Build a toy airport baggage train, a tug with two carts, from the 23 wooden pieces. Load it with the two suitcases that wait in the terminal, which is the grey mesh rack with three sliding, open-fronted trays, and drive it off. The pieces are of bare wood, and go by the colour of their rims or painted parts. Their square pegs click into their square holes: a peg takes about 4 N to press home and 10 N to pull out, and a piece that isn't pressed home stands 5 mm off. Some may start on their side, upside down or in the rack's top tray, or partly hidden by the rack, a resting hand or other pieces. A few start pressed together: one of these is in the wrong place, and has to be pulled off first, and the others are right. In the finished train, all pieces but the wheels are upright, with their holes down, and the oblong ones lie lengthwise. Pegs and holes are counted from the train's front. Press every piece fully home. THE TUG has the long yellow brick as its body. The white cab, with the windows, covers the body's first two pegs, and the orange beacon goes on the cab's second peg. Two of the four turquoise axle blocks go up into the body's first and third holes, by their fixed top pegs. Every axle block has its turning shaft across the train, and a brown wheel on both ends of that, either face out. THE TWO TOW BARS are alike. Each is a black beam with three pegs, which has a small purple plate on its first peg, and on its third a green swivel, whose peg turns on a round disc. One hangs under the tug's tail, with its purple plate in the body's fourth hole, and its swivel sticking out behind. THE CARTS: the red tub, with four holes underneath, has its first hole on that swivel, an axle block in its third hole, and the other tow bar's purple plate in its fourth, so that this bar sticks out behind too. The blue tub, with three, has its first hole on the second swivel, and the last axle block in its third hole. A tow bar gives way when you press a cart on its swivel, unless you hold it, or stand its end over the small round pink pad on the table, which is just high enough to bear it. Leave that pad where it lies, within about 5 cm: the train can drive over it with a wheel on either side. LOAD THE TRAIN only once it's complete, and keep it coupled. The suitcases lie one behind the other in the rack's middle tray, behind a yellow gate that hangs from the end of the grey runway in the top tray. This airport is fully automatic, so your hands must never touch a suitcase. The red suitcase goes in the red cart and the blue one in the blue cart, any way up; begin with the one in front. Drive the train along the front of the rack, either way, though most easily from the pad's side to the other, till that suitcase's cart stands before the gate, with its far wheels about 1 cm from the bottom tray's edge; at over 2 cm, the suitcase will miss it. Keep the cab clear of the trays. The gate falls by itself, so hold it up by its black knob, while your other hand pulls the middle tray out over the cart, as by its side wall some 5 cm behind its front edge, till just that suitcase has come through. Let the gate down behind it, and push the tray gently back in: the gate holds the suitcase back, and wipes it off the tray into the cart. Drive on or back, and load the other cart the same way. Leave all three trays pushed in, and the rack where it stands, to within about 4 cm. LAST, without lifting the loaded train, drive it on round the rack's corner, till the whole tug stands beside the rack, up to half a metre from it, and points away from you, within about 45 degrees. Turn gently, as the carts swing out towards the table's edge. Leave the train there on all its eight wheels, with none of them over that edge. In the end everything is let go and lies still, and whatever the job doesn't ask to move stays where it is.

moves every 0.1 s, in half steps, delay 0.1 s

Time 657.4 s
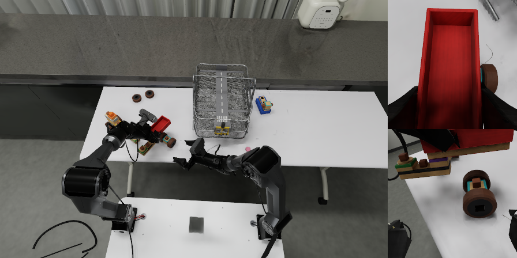C558 R479717355414527542548517586099 L453707373536581546581498441052

R496452502509500511500 L531502494
R496452502510500510500 L524502498
R496452502510500510500 L523502499504500504490
R496452502509500511500 L518502501503500506490
R496452502509500511500 L511506505503500506490
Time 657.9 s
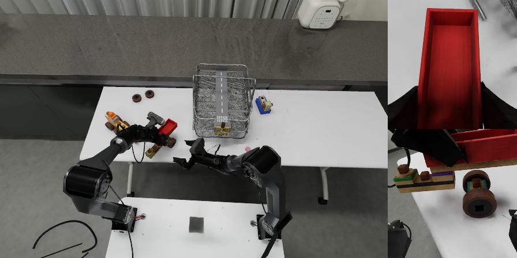C558 R479717355414527542548517586099 L461709371535582545582497442052

R496452502510500510500 L504510510504500504490
R496452502510500510500 L503508514507502504490
R496452502509500511500 L502510516507502504490
R496452502509500511500 L503512514506502503490
R496452502510500510500 L503510511
